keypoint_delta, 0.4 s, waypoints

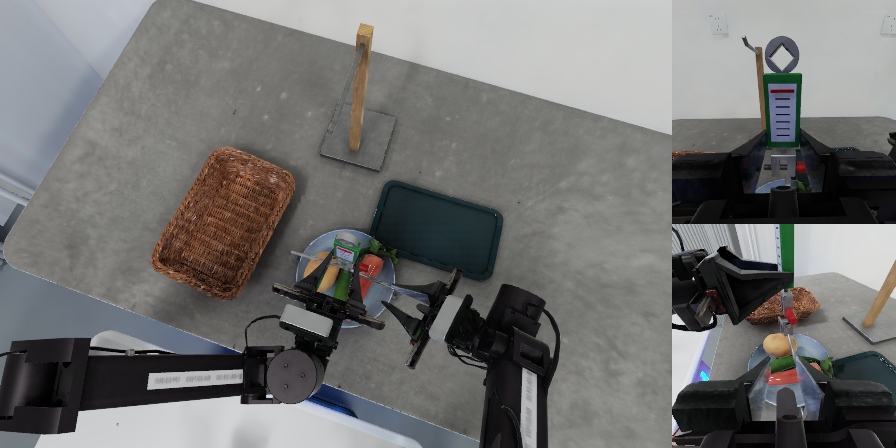R 92 650 82, -80 38 47, 53 6 84, 28. L 13 587 130, 33 -1 94, 94 0 -33, 36. Camera 805, 0 95 30, 100 0 0

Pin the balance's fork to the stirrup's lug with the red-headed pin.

R508497512487486467467481467 L504505498466503513534502489
